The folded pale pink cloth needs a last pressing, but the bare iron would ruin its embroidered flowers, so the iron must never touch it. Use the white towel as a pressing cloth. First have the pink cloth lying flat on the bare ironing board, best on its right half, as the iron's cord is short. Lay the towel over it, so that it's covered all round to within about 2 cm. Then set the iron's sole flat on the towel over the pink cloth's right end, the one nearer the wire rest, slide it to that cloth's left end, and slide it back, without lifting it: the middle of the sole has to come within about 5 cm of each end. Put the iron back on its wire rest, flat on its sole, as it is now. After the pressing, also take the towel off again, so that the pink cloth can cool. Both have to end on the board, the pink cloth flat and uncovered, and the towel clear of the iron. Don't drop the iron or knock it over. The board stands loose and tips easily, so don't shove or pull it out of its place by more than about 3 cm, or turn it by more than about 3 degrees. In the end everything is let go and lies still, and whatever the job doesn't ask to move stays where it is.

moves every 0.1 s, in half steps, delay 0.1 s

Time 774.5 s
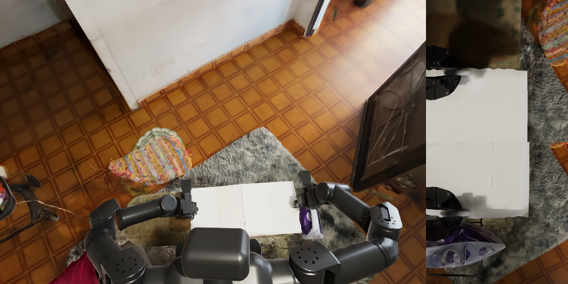C566 R601841310500600502600500506009e624714264 L466847301500600500600500509009e399739271

R496508492 L501506498
R496504492
R496504492
R496504492
R496504492
R495504494
R497504495
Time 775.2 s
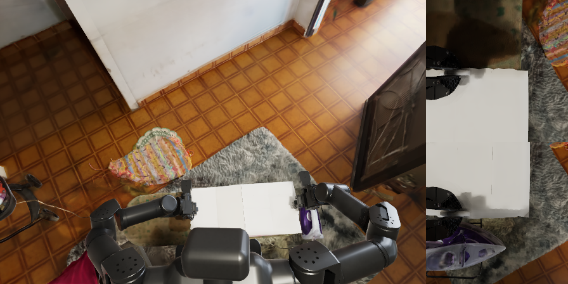C566 R601842310500600501600500506009e624714265 L465848301500600500600500508009e400740271

R497502497
hold
hold
hold
R498500499500500500515 L500500500500502500516
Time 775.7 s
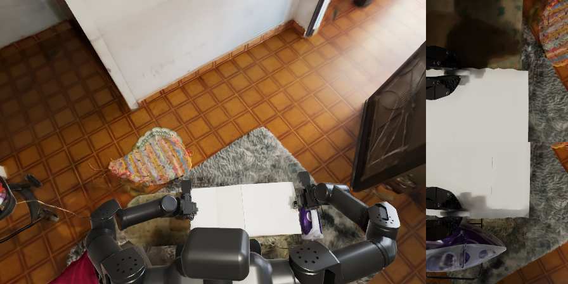C566 R601843309500600501600500507009e624715265 L465848301500600500600500509009e400740271

R498500499500500500515 L500500500500502500516
R499500502500500500513 L500498500500500500514
R502498507502502501506 L499500497500500500506
R504498508
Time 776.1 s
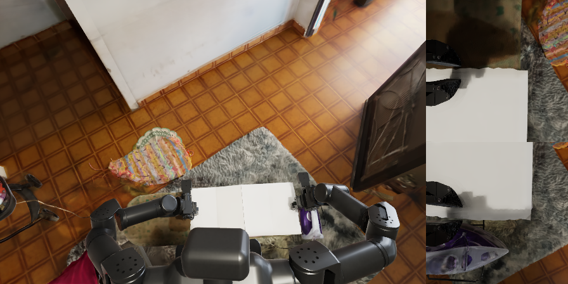C566 R600843308500600500600500507022e624715265 L466848301500600500600500509023e400740272

R503498505
R503498503
hold
R502462501 L501474498
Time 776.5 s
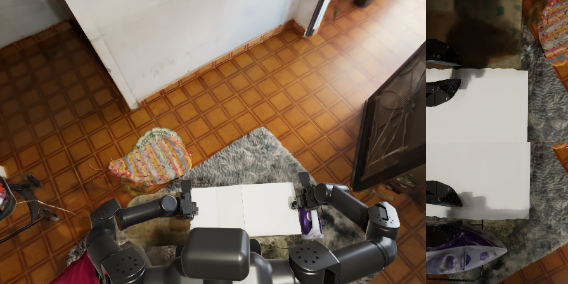C566 R600843309499600501600500506023e624714264 L466848301500600500600500509024e399739271

R502426501 L501450498
R511410499503502499500 L503436505500500500512
R518414491502504501500 L502436507500500500512
R538444474500504500540 L502460507503500499510
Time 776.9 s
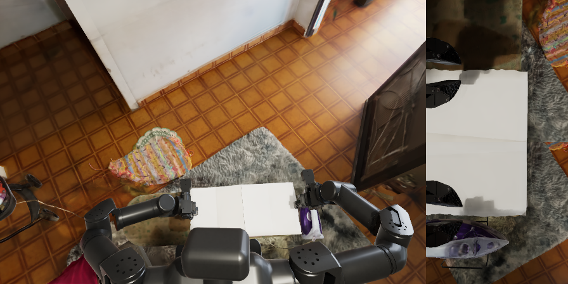C566 R602830307500600500600500505023e627707260 L465839300499600499600501508030e397737271

R545472470502502501540 L503486505
R543488465500500500538
R524496476498500499520
R519498481498500499510
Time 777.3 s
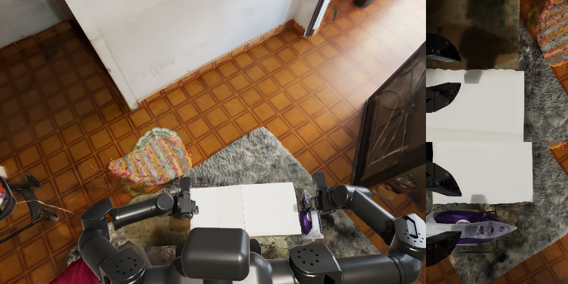C566 R610824302500600501600500503063e630700253 L465836301500600500600500508036e395735271

R519498481
R524498478
R518498483500502500500
R515500486
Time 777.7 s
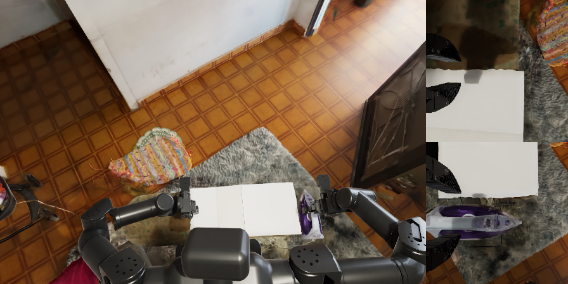C566 R614823299500600501600500503069e631698250 L465836301500600500600500508036e395735271

R512500487
R510500488
R510500488
R511500487
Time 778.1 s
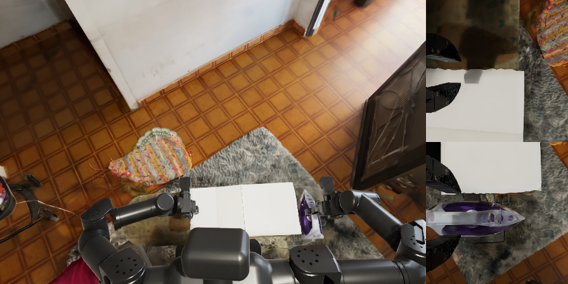C566 R616823297500600501600500502069e631696249 L466836301500600500600500508036e395735271

R507500490
R502500494
hold
hold
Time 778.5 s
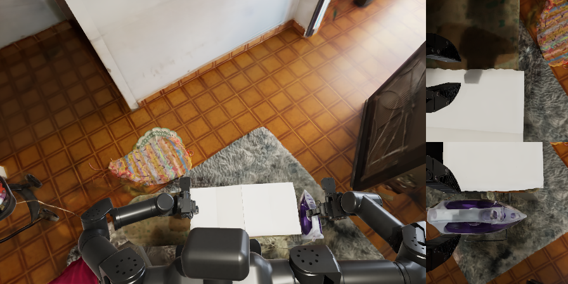C566 R617822296500600501600500502069e632696248 L466836301500600500600500508036e395735271

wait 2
R503526499
R504544499
R503550497500498500500
R503530499
R501524498
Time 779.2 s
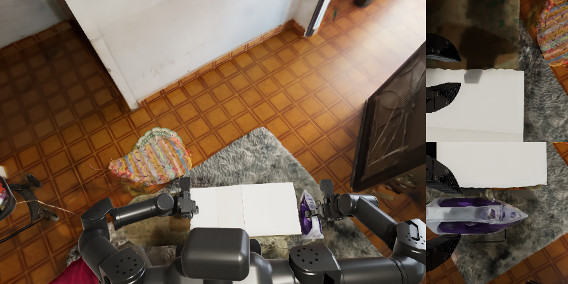C566 R618829296500600501600500503069e631699250 L466836301500600500600500508036e395735271

R502524501
R501524498
R501520498
R500518500
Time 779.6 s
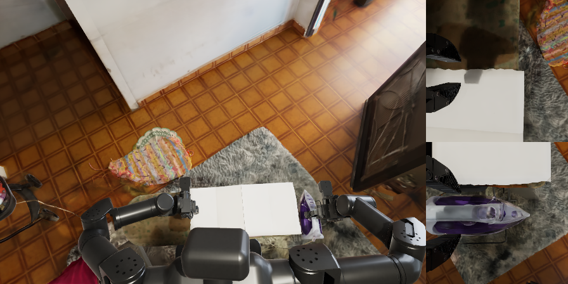C566 R619834296500600501600500503069e630701252 L466836301500600500600500508036e395735271

R500518500
R500518500
R500516500
R500512500
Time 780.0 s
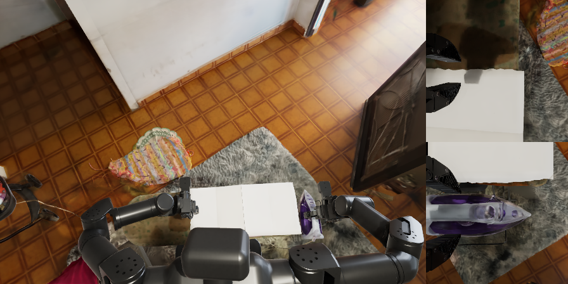C566 R619837296500600501600500503069e630703253 L466836301500600500600500508036e395735271

R500506500500500500460
R497502501500500500460
R497502501500500500460
R497502501500500500460
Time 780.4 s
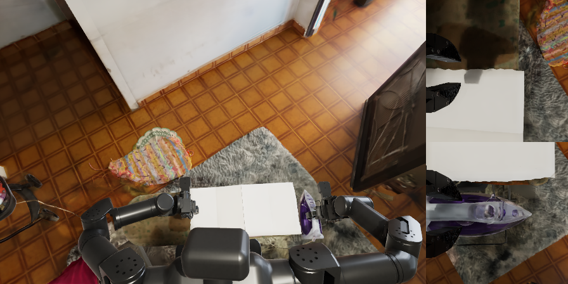C566 R619838296500600501600500503041e630704253 L466836301500600500600500508036e395735271

R500502500500500500462
R500502500500500500462
R500502500500500500462
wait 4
R502484501
R504466501
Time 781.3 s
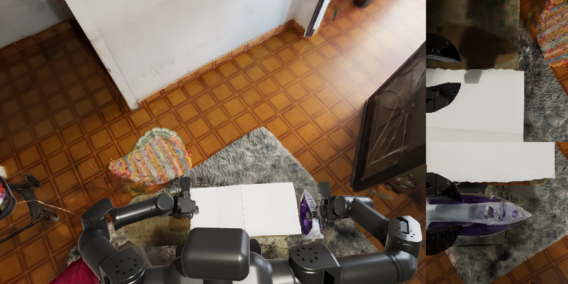C566 R619838296500600501600500503039e630703253 L466836301500600500600500508036e395735271

R505434504
R503414516
R500406519
R499408516
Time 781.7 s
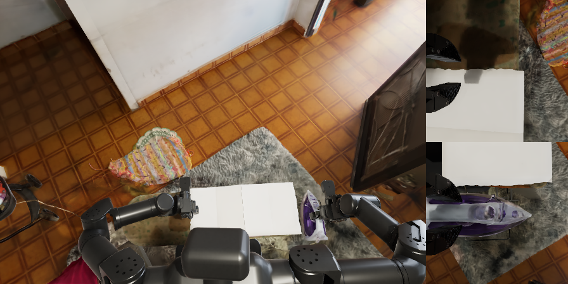C566 R619826294500600499600500503039e631697249 L466836301500600500600500508036e395735271

R478422524503498499490
R456436534
R432464543
R427484544
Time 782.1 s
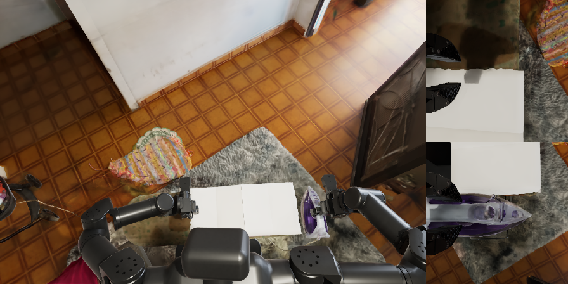C566 R614813297502600499600499503039e632693246 L466836301500600500600500508036e395735271

R445494533
R449496530
R452498531
R448498532
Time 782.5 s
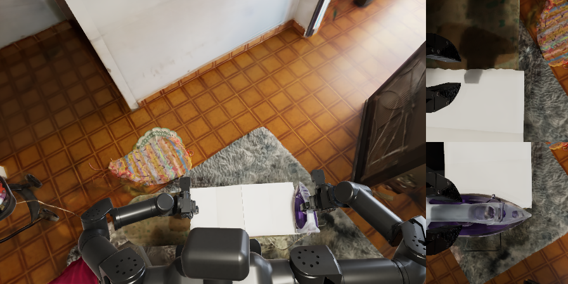C566 R604813302502600499600498503039e631696251 L466836301500600500600500508036e395735271

R465496525
R482508517
R491516514
R493520508
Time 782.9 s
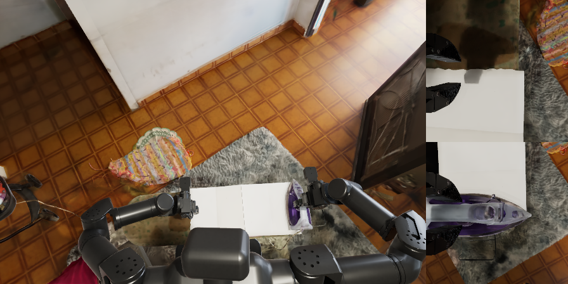C566 R598814305501600500600499504039e630699254 L466836301500600500600500508036e395735271

R492516504
R494512506
R494512506
R494512506
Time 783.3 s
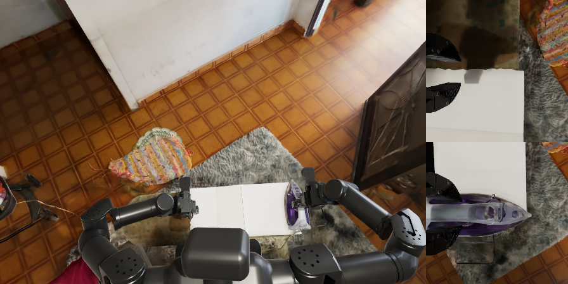C566 R597818306501600500600499504039e630702256 L466836301500600500600500508036e395735271

R494510506
R492508504
R492506504
R493504502
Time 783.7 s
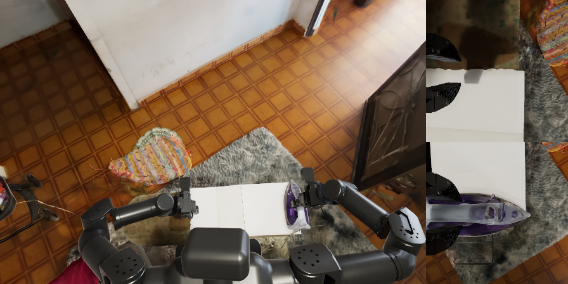C566 R597820306502600501600498503039e629702257 L466836301500600500600500508036e395735271

R493502502
R493502502
R493502502
R493502502
R491500501
R491500501
R489500501501500504490
R487498502500502506490
R470496501
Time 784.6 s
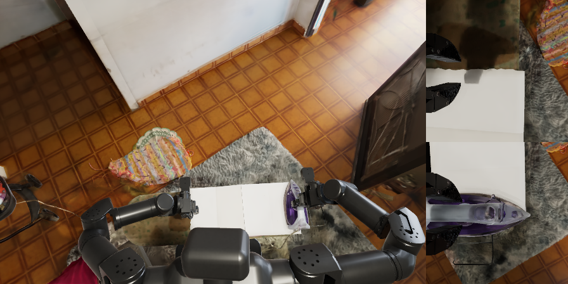C566 R597820307501600501600499503039e629703257 L466836301500600500600500508036e395735271

R454494498
R430494497
R412496493
R431500493
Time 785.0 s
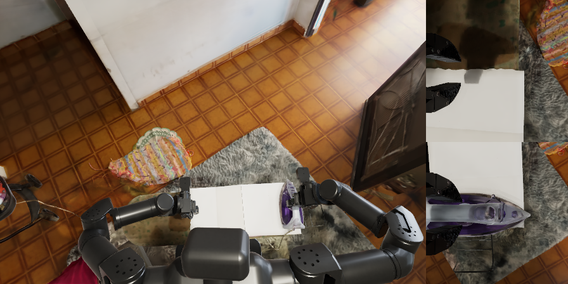C566 R589819307500600501600499502039e629704258 L466836301500600500600500508036e395735271

R435504492
R431506493
R431502493
R423498486498496506490
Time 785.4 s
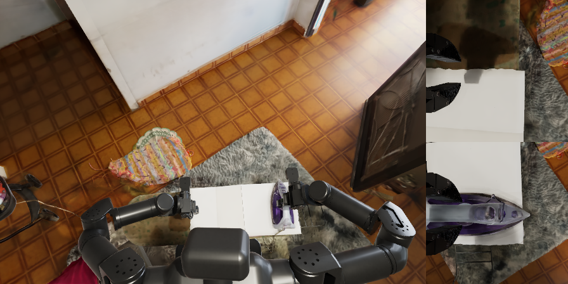C566 R578819307501600502600499501039e627708262 L466836301500600500600500508036e395735271

R419496483
R425494485496498505490
R430494488
R434498498
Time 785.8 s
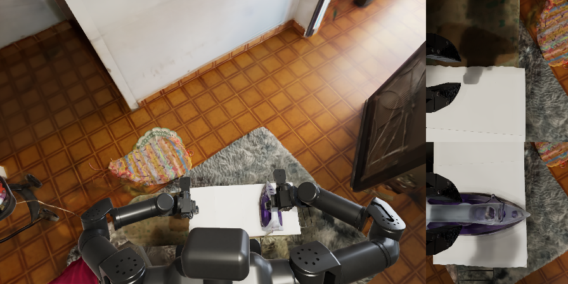C566 R565819304500600500600500502039e624712266 L466836301500600500600500508036e395735271

R438502497
R433504491
R431504493
R433500491e477538514
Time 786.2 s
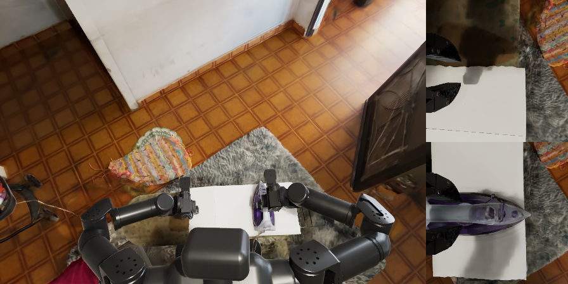C566 R555819305501600501600499502039e620718270 L466836301500600500600500508036e395735271

R431496485e475538511
R429498486
R430498488
R432498489
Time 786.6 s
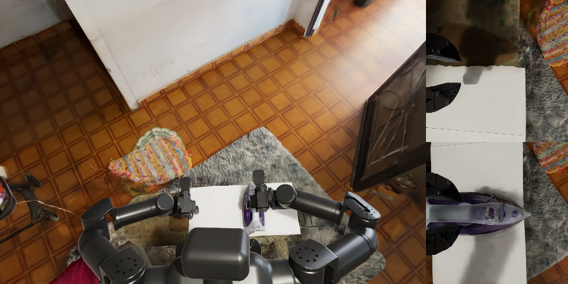C566 R541819303500600501600500502039e614726274 L466836301500600500600500508036e395735271

R429500492
R433504491
R436504490
R431502493
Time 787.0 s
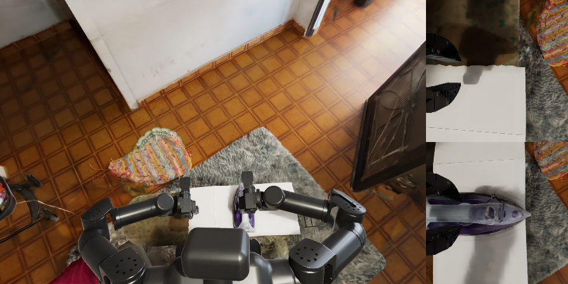C566 R531820302500600501600500502039e608731278 L466836301500600500600500508036e395735271

R433498491e463512530
R455496490e477500526
R468500494
R474502496
